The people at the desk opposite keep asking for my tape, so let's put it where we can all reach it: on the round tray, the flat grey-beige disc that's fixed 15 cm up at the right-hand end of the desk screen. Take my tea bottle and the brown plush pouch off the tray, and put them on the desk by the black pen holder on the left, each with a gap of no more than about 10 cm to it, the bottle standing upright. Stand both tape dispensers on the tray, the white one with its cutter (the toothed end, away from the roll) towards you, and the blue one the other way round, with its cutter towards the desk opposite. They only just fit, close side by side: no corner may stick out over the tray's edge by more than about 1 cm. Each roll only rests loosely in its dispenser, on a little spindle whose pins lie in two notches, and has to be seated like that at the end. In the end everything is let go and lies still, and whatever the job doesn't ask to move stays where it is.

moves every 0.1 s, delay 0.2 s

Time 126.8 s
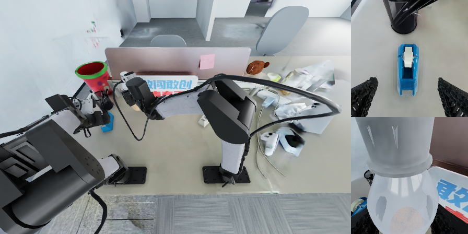C554 R436587357438522575577500564060 L394616328480577560595500531092

R470512524502498501490
R476513523
R483514522
R490514520
R494513518
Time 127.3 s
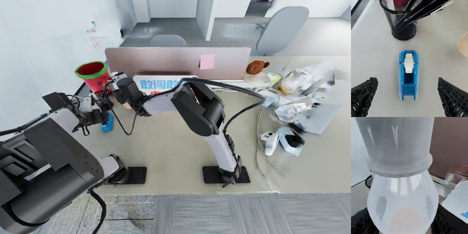C554 R421592364434520573574502567060 L394614330480576562596501530092

R497512513501501497490
R497512511501501497490
R498512510500500496490
R498512510500500496490
R499513510500501496490
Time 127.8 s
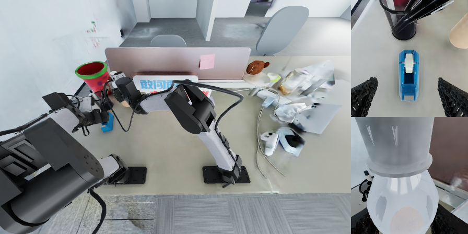C554 R417594369434518573574503567060 L394614330480576562595501530092

R499513511500501496490
R498514510500501496490
R500514508500501496490
R502512506500501496490
R504511505500501496490
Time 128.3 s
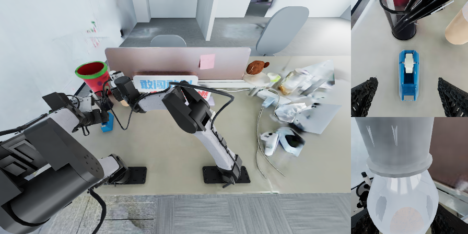C554 R414595372434518573574503567060 L394614330480576562595501530092

R504509505501501497490
R504508505501501497490
R504508505501501497490
R503507504
R502506502
